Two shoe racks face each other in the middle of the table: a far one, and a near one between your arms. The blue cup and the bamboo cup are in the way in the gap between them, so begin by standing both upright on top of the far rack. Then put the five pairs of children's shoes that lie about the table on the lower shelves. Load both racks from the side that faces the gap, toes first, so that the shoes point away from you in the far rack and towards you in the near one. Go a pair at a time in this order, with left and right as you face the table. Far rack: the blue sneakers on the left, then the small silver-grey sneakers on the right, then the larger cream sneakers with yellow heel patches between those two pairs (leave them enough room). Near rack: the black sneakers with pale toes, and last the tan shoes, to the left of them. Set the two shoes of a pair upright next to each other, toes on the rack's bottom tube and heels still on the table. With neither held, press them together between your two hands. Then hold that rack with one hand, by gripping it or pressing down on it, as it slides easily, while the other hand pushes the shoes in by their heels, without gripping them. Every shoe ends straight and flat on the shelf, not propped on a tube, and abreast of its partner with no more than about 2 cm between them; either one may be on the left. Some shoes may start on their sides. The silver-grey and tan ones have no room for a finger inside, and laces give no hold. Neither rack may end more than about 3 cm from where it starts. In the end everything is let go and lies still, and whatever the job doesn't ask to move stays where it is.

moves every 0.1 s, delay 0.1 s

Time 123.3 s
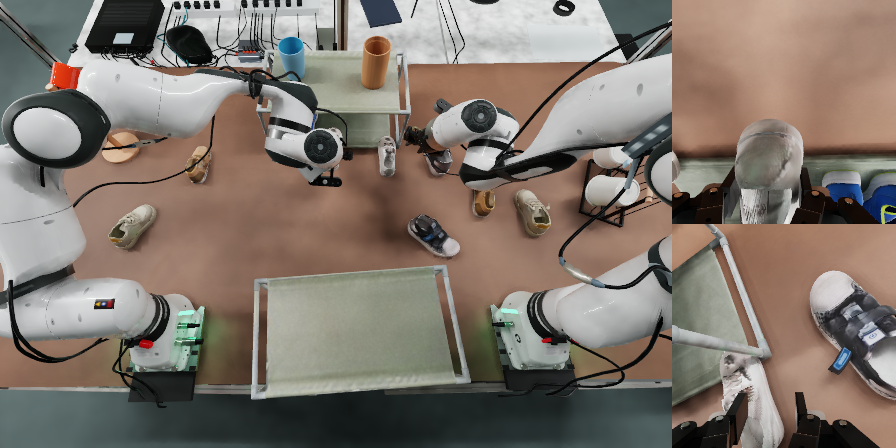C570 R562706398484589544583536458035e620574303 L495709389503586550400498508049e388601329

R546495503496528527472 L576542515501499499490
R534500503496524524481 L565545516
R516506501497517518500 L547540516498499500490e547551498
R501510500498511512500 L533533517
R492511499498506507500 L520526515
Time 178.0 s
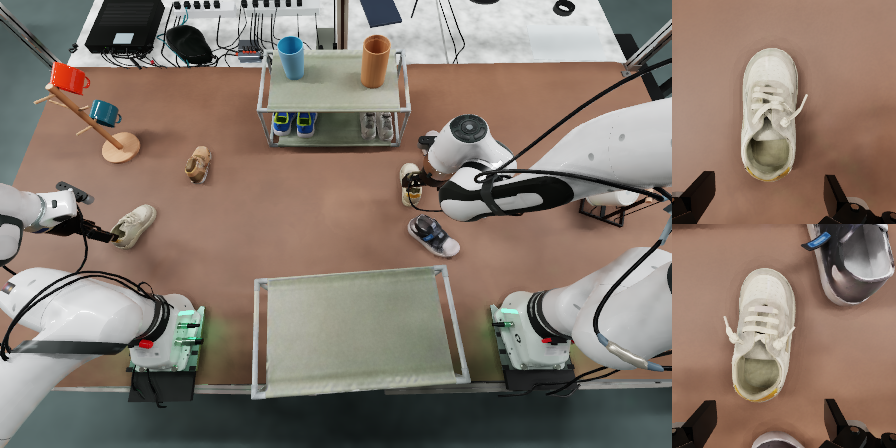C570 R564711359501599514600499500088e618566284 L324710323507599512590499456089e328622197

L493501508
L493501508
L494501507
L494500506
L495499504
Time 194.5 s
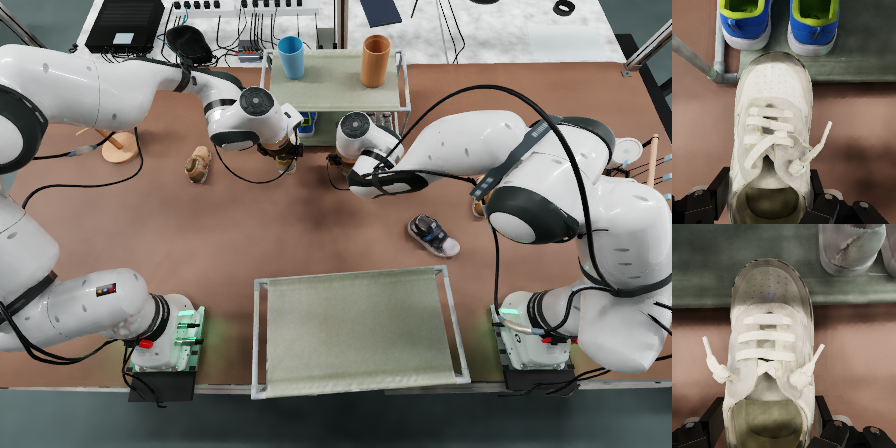C570 R507730393498596529600502500073e580602308 L455712389501597525600500497064e371585318

R504492496
R504487495
R503474491
R504464486
R507458485
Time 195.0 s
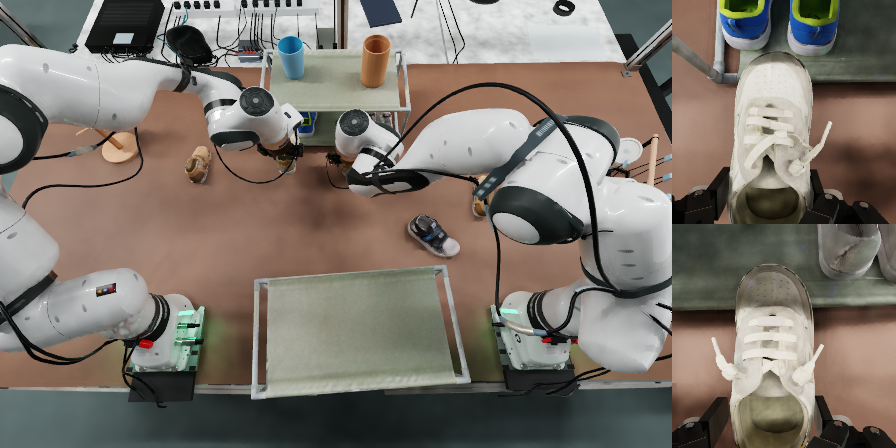C570 R506726393499596529600501500073e581600307 L455712389501597525600500497064e371585318

R512456485499500501500
R525458491502499506500 L501496499
R536460497504498510500 L502492498
R552468507508497515460 L511484493
R566475515512496519460 L520477489
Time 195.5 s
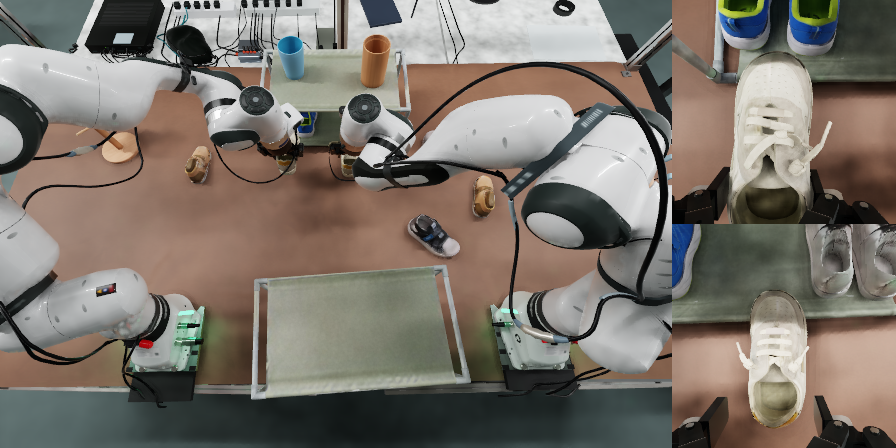C570 R510709393490594533599510500072e589589303 L456711389501597524600499497064e372584318

R570486520516496520460 L535481489502502501490
R569494520518496519460 L546489491504502502490
R553505516517496516460 L555508502505502502490
R537511514516497514470 L561526513505500501490
R517514509512497510485 L555540524505499500490
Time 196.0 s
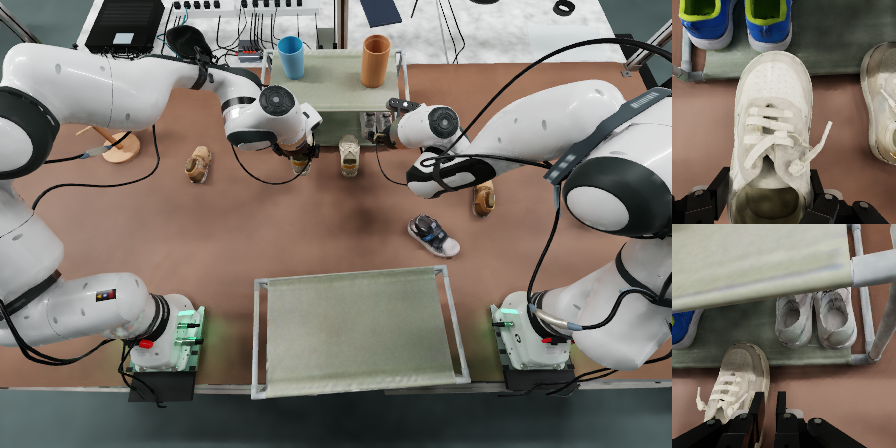C570 R530706403469581550594532506007e598582304 L470707386501596526600501493064e378586319

R504516507509497506500 L548550531503499499490
R499513506506498503500 L534549530501498498490
R499507506505499501500 L522542528501497498490e519544527
R500501507504500500500 L512533523502497498490e512532519
R501498508504500500500 L506525519503498499490
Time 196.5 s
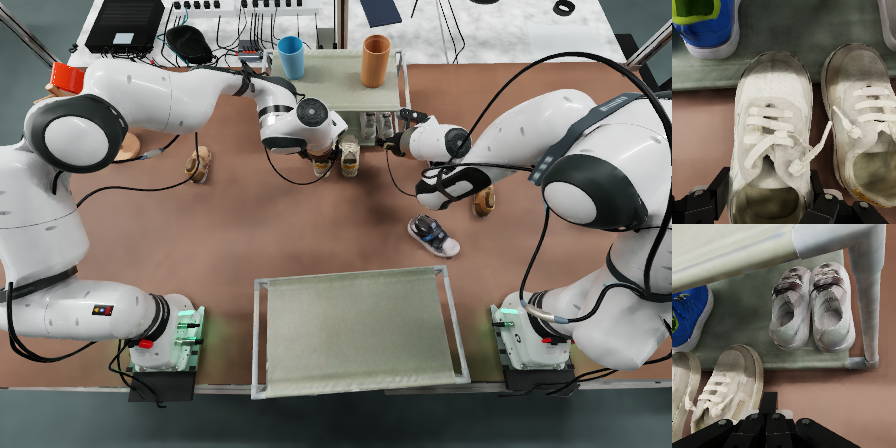C570 R532711403462575554591539511000e595586307 L484721392501596527600501492064e390599328

R502498509504500500500 L504517514504499499490
R503498509504500500500 L504513511504499499490
R503500508 L504509508503499498490
R502502505 L504507507503499498490
R500503502 L504506506503499498490
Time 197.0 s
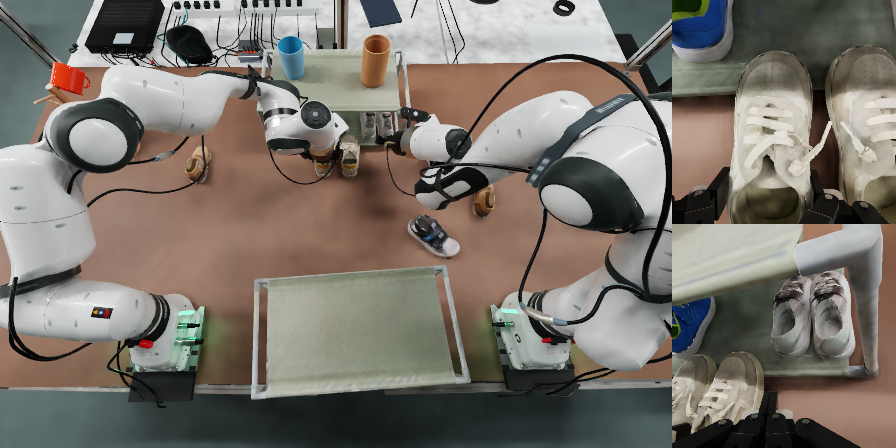C570 R532710404462573557591539512000e594587307 L485726395500596528600502493064e393604330

R499502501 L503505505503499498490
L503505505503499498490
L503505505503499498490
L502505504
L501504503
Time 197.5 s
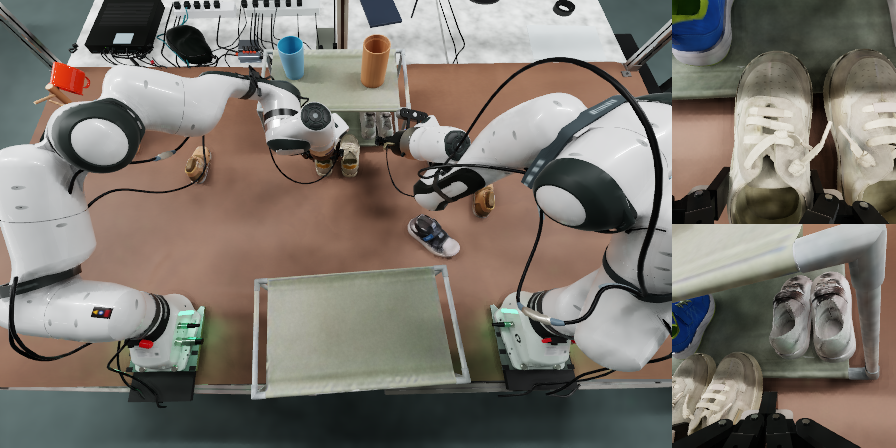C570 R532710405462573557591539513000e593588307 L485727396501595530600501493064e393604331

L501502502
hold
hold
hold
hold
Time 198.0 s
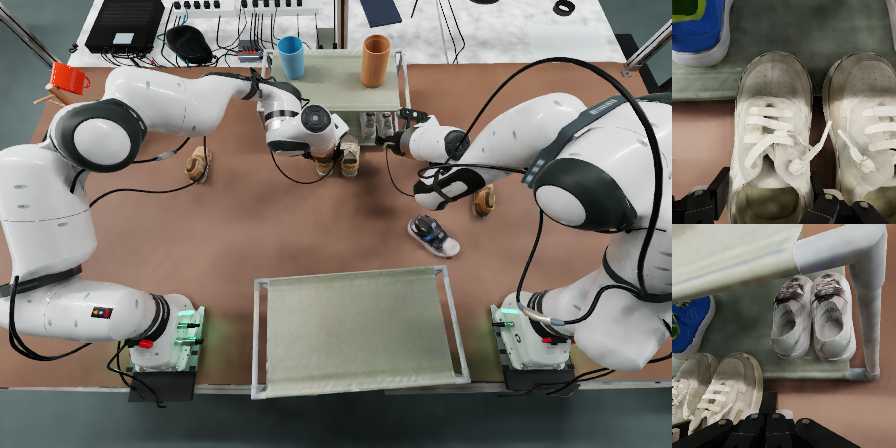C570 R532710405462573557591539513000e593588307 L486727397502595531600500494064e393605331

R498501500 L499500500500500500514
R495503501 L499500499500500500511
R487517503 L499500499500500500511
R479531505 L499500499499500500507
R473545507 L499495497
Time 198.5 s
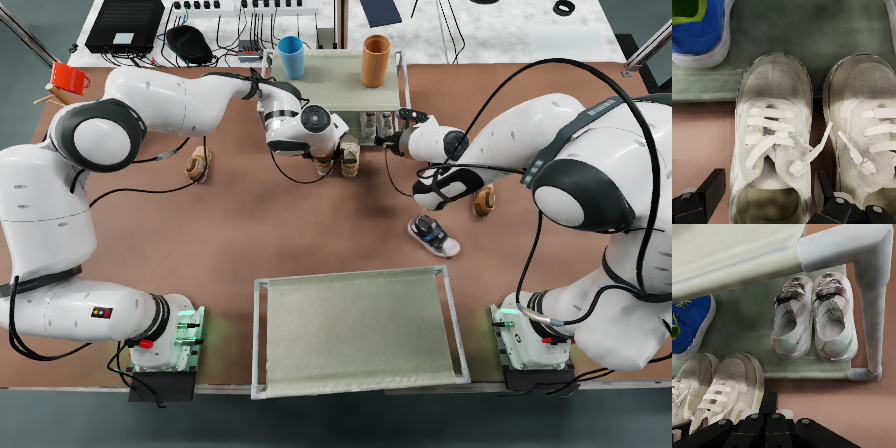C570 R531711405462573557591539512000e592589307 L486727397502595531600500494075e393605331

R469553508 L500490494
R473546508 L500478490
R477535507 L498467486
R485520506 L489461483500500501500
R491508505 L479459481501500500500
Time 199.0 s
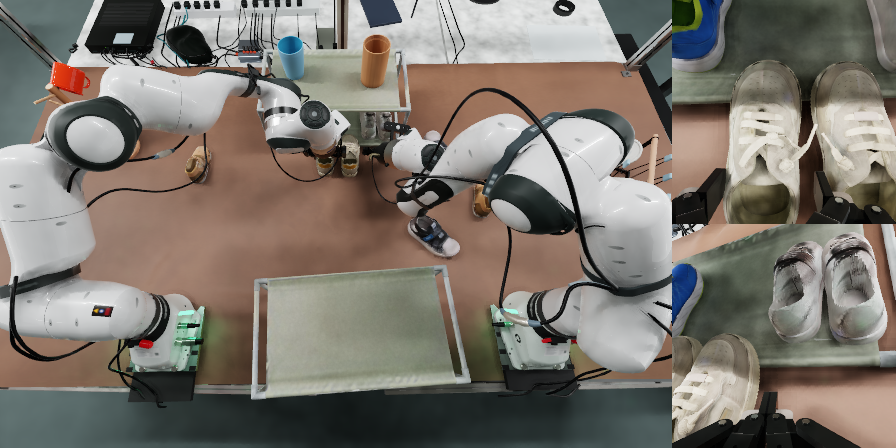C570 R523728406463573557592537513000e583601311 L489721397505595531600496494075e389602330

R494501503 L460461479504500496500
R496498502 L445465478506500491500
R497499501 L437480487509499488500
L434494495512499487500
L446509502512498488460
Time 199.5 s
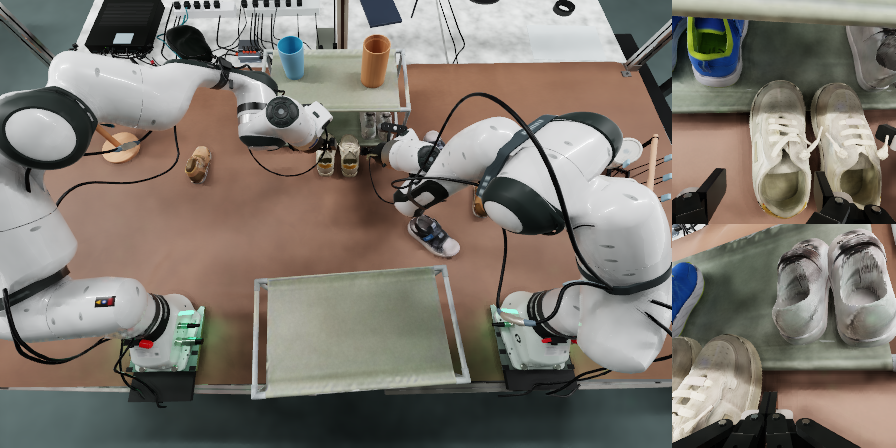C570 R522728407462573557592537513000e582603312 L480711397519590539598483492075e381593326

L462517507510498489460
L480521514509498490460
L493521521509499491460
L506526527508499491460e502532524
L515531531508499490466e498544531
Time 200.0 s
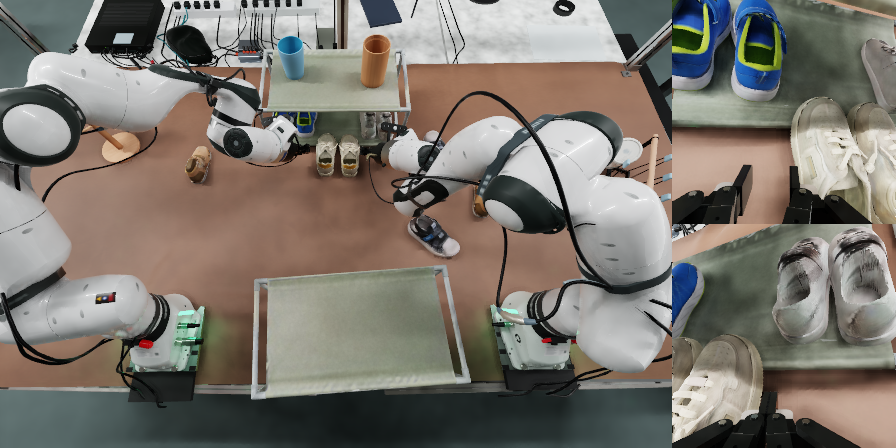C570 R522728408462573557591538513000e582603312 L468719402533579552594468488025e375595327

L516530526505499492475
L515526520504499494491
L512515513502499496500
L508505510502499498500
L503497507
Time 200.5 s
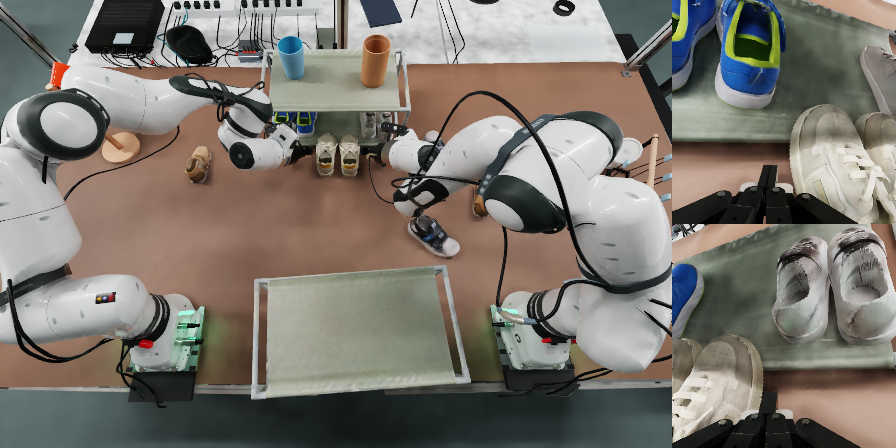C570 R521728407462573557591539512000e582603312 L471728407539574555591461487000e374605334

L500494506
L499494504
L499495503
L498496502
L498497501
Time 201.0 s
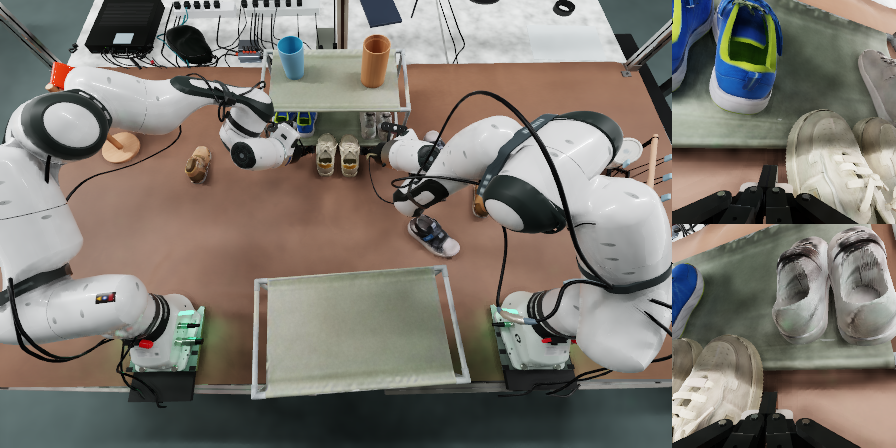C570 R521728407462573557591539512000e582603312 L472728408539573556591461487000e373607335

L498497501
L498497500
L498497500
L498497499
L498498499
L498498499
L498499498
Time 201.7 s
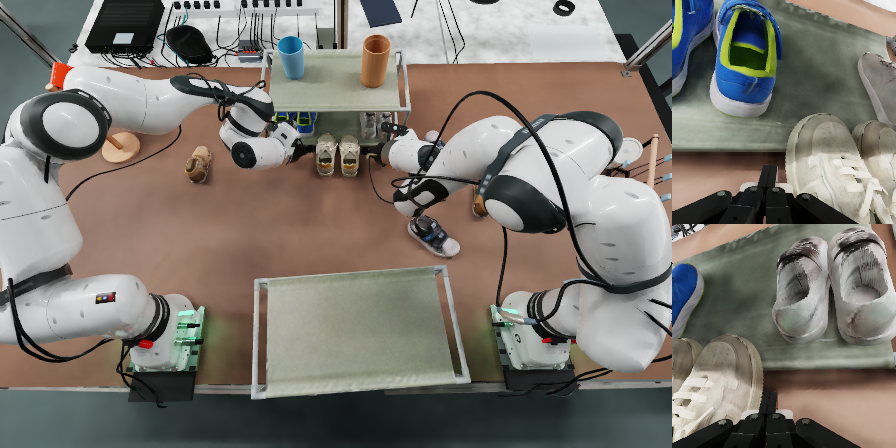C570 R521728407462573557591539512000e582603312 L472727409539573557591461487000e373606335

L499500498
L499501497
L499501497
L499501497
hold
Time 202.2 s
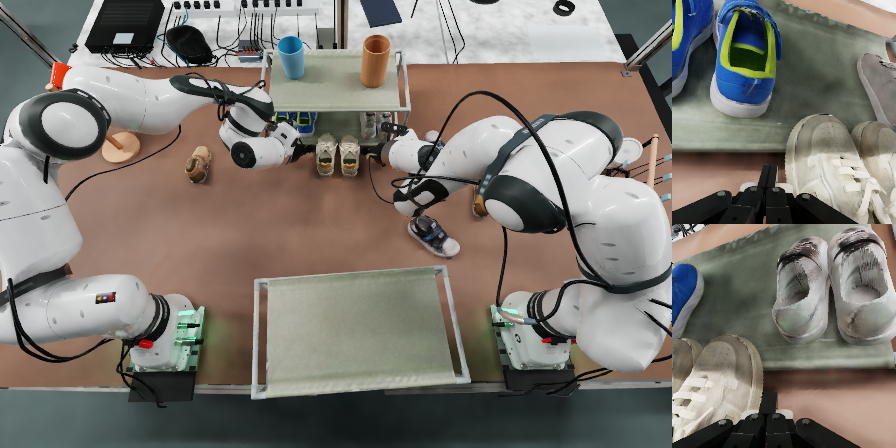C570 R521728407462573557591539512000e582603312 L472727409539573556591461487000e373606335

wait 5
R499500500 L501501501
R497500500 L503501501
R494500500 L507501500
R491500500 L511501500
R489500500 L515501500
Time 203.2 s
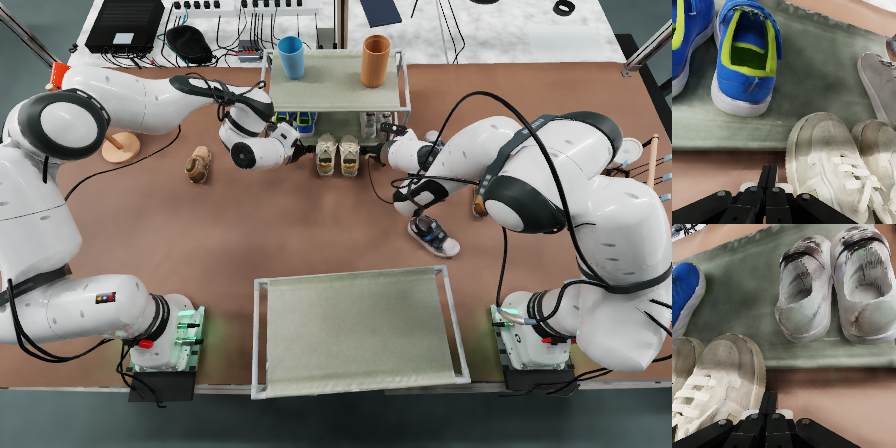C570 R521728407461573557591539513000e582603312 L472727408539573557591461487000e374606334

R488501501 L518501500
R489501502 L520501501
R490502503 L520501503
R491502504 L518501505
R492503503 L516502506
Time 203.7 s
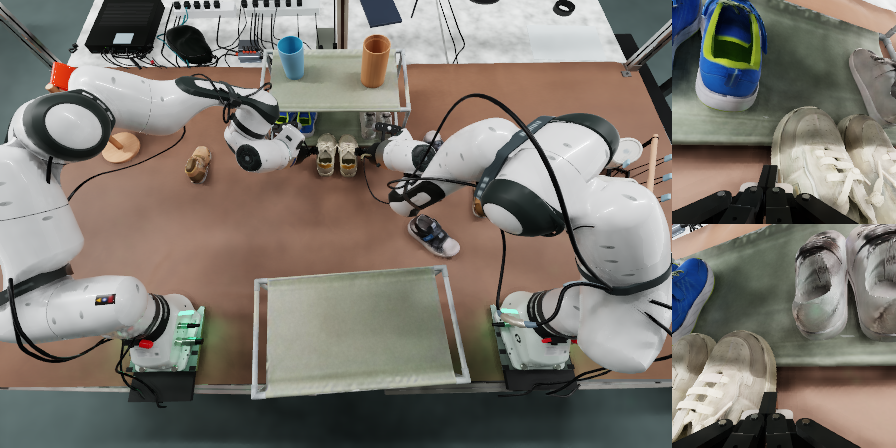C570 R517727406461573556591539513000e581604311 L476727407539572557591462486000e376606334

R494503503 L512503506
R496503503 L510505505
R497503503 L510505505
R497503503 L510505505
R497503502 L510505504
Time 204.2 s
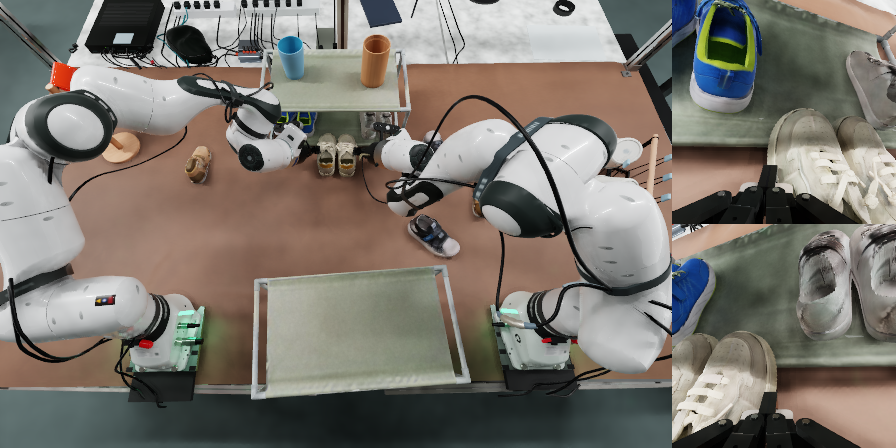C570 R516727407461573556591539512000e580604311 L477726407539572557591462487000e377606334

R497503502 L510505504
R503502501 L505504503
R509500500 L500503503
R516496499 L492501500499501500516
R523492497 L483499496499501500516
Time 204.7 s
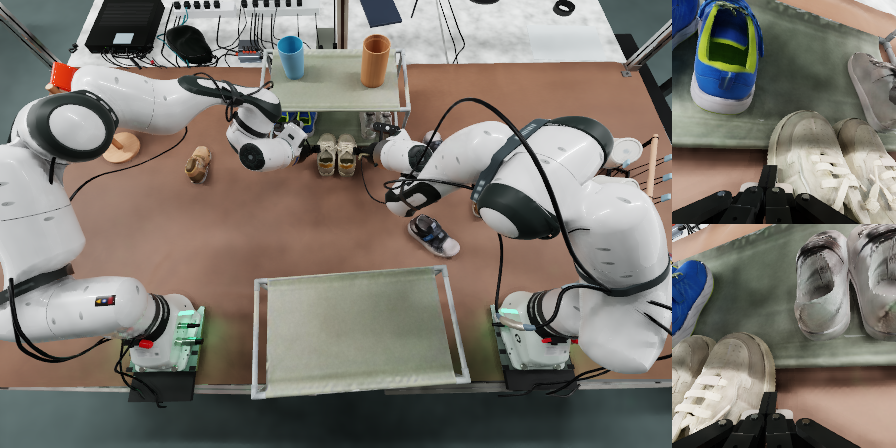C570 R516727407462573557591539512000e580604310 L477726408538572558592461488000e377605334

R525475491499499499500 L478495483499501501515
R524460482499499498500 L474490468
R517439474497498496500 L472485449499501507500
R512424467495498494500 L471480437500499512500
R507416466492498493500 L483480434502497520500e520443456
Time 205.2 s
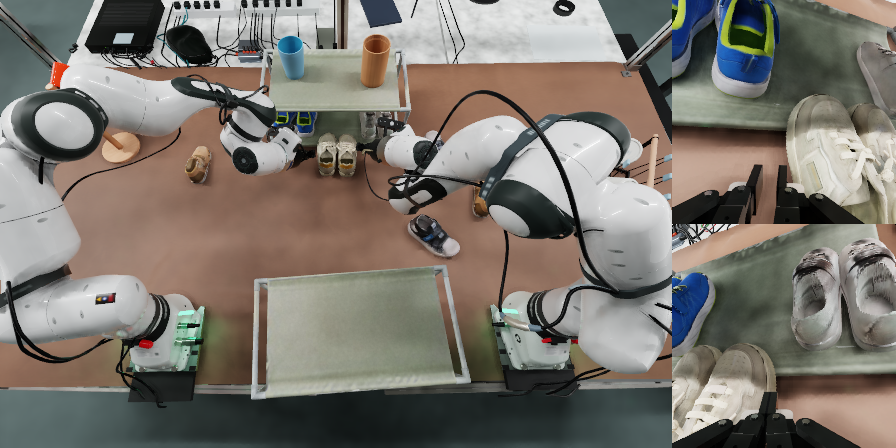C570 R518720407463573557592539510000e583599308 L472727401536575555592464489016e376601332

R505413467491498493500 L496481435504496526500e535449455
R505415476491497494500 L521485438507496530500
R506419485491497496500 L541490440509497530500
R507427503490495499500 L559495446511498528500
R506432519490494502500 L570500452510499525500
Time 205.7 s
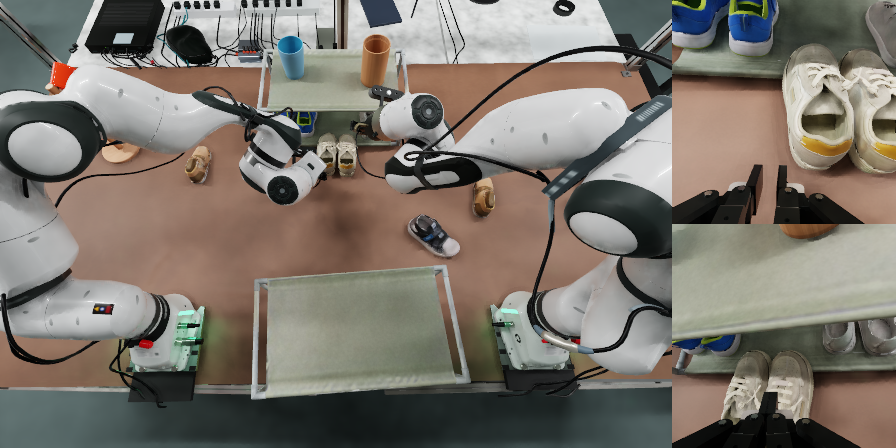C570 R514690402467581549594534506000e596580297 L477722379507579562600495496016e391590320

R508448541490493505500 L571507470508499520500
R510463555491493507500 L570517485505499517500
R509489557493494506500 L553529508502498513500
R505509556496494506500 L538537524499497511500
R499520543498495504500 L520537530497497508500
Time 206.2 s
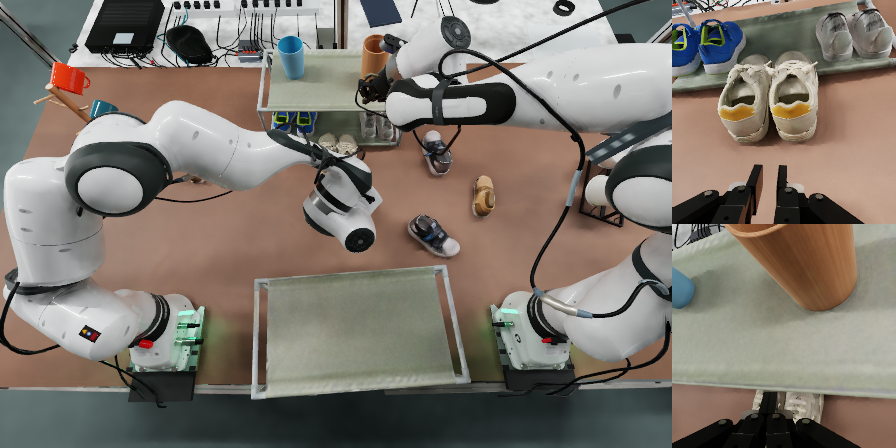C570 R517674416460584536591541505000e607578303 L502718367489566574598518498016e415598314

R495522530499496503500 L510531529496498506500
R494512517500496502500 L505522520496499504500
R495501508501496501500 L503514512497500503500
R497492503501496501500 L503509505497501503500
R500489501501497501500 L502508502497501503500
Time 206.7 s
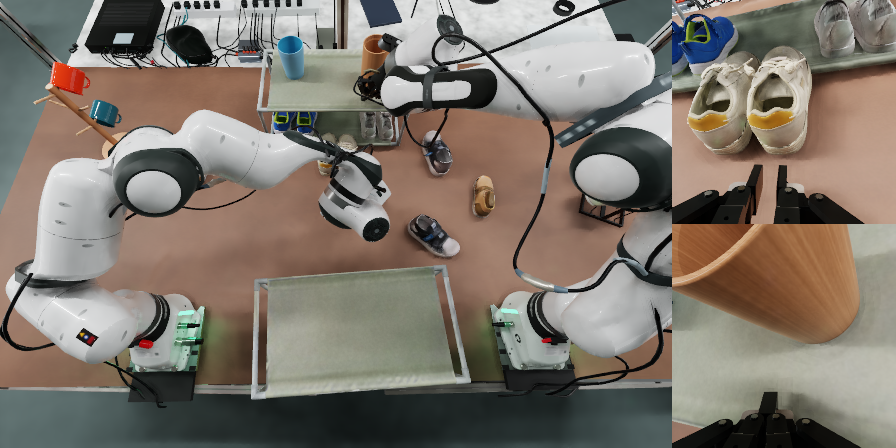C570 R516682426457584534590544505000e605586313 L505724375484566573598522501016e421608318

R502490500501497500500 L502509501497501503500
R503491499501497500500 L501509500497500502500
R504493499 L501509499
R504494498 L501507499
R504496497 L501503499
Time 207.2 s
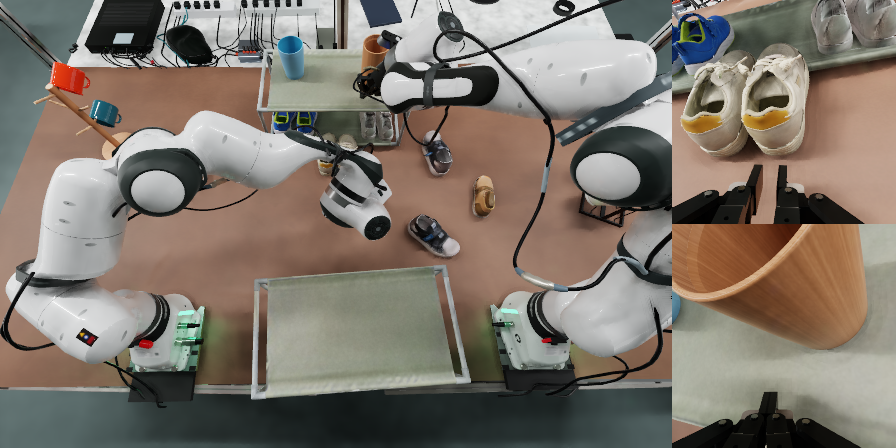C570 R516680427456583534589544507000e605586314 L506727375483567572597525500016e421610318

R502497496
R501498496 L499498499
R501499496 L498497500
R502501497 L498498500
R502502497 L497498500
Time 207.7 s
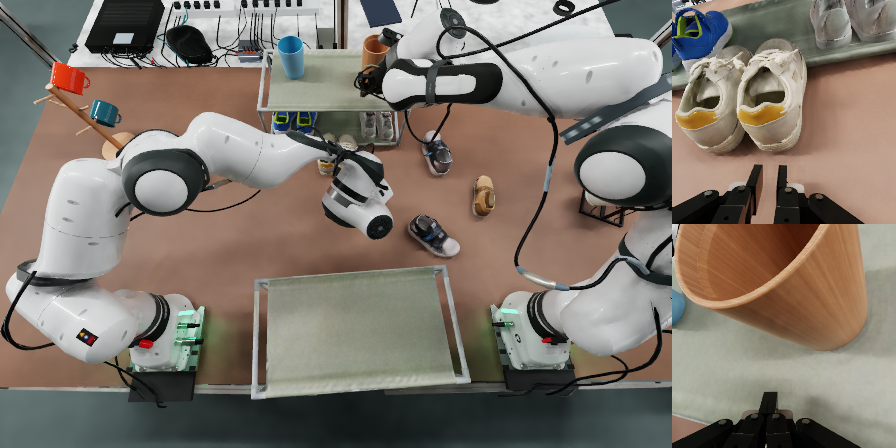C570 R516679427456583533589544508000e606585313 L507727375483568572597525500016e422611319

R502502498 L497498500
R502501498 L498499500
L498499500
L498499499
L499499499
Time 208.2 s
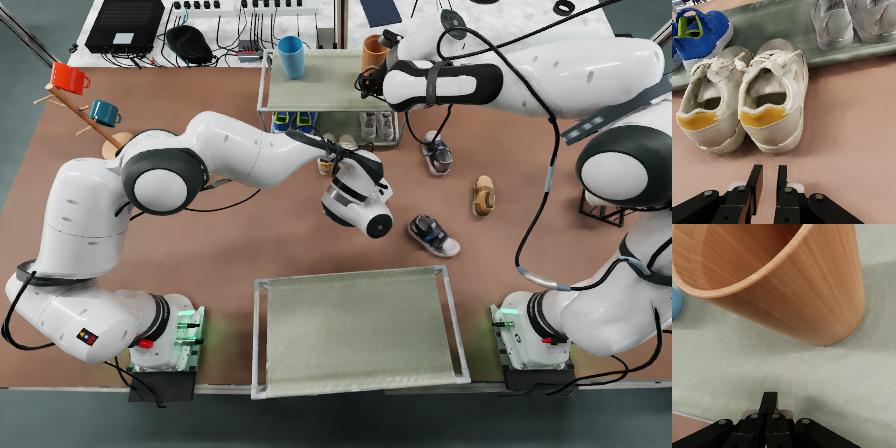C570 R516680426456584533590544508000e606585313 L506727375483568571597524501016e421611319

L499499498
L499499499
R500500502 L498499499
R500500502 L498499499
R500501502 L499498500
L499498500
L500497501
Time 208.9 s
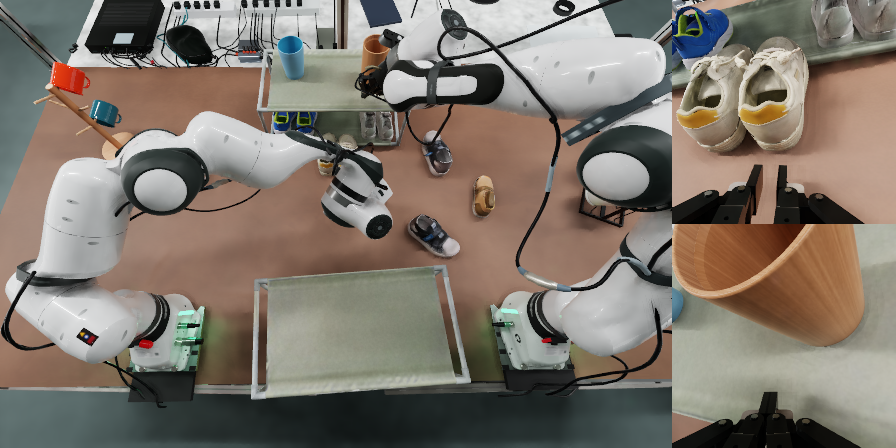C570 R517679426456584533590544508000e606585313 L506727375483568571597525500016e421611319

L500498500
hold
hold
hold
hold
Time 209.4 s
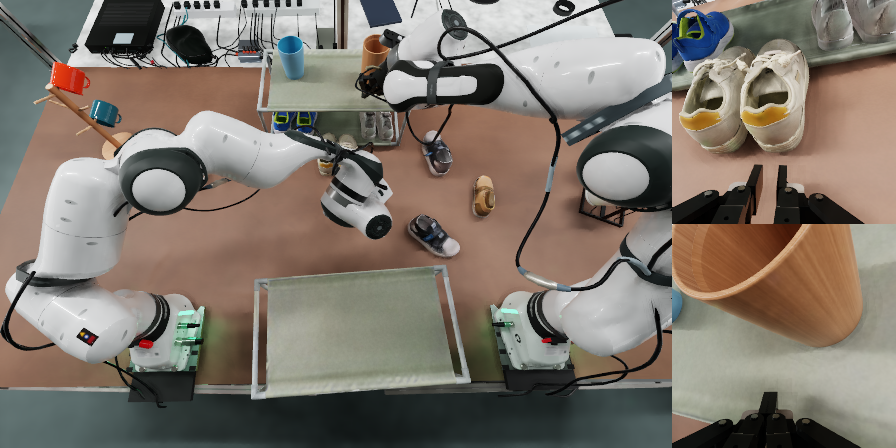C570 R517680426456584533590544508000e606585313 L506726375483568572597525500016e421610319

hold
R499505501
R499509501
R499514501
R499517502
R498517502
R497515503
R497512503 L499502504
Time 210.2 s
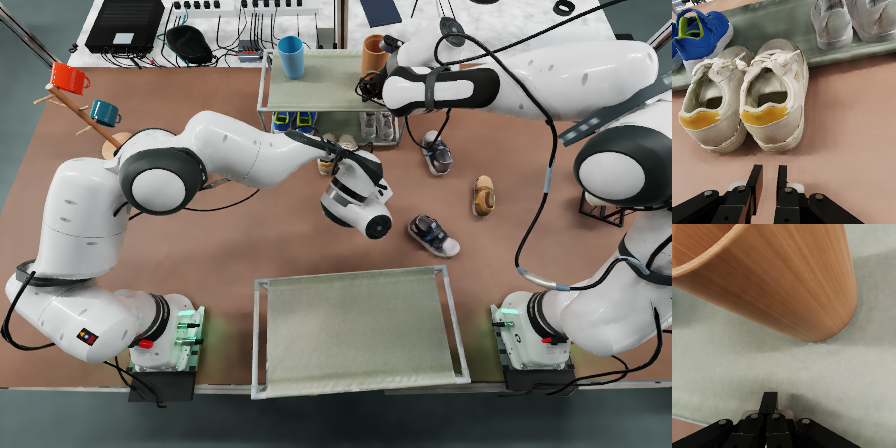C570 R517684425457584533590544507000e606586313 L506727375483568572597525500016e421610319

R497510503 L498504507
R497511502 L498507511
R497512501 L497510515
R497513499 L499510517
R497514498 L501509519
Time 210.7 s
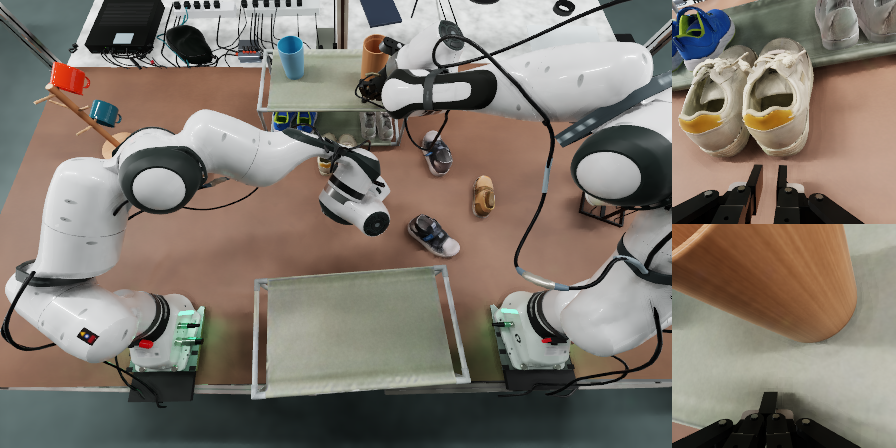C570 R517684426457583534590544507000e605586314 L504728378482568571597524501016e420610319

R497515496 L504507521
R498515495 L507506523
R498515495 L509504525
R498515495 L510504526502502501500
R498515495 L510504527502502501500
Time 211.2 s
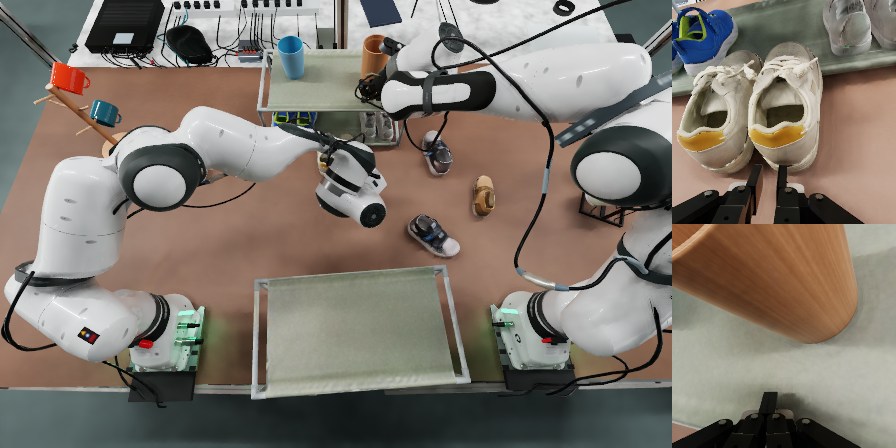C570 R517684426456583535589544507000e605586314 L502728382482568571597524502016e419611320

R498515495 L510505528502502501500
R498515495 L510505529502503501500
R498515495 L510506529503503501500
R498515495 L509506528503503501500
R498515495 L509507527503503501500
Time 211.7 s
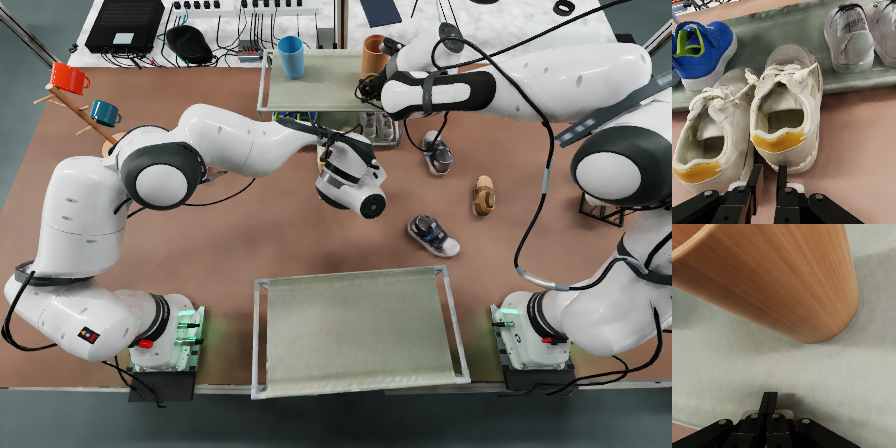C570 R517684426456583535589544507000e605586314 L503726389482567572597523502016e419611321

R498515495 L509508522502503501500
R498515495 L509509518502502501500
R498515495 L509509514
R498515495 L509509512502502501500
R498515495 L509509512502503501500
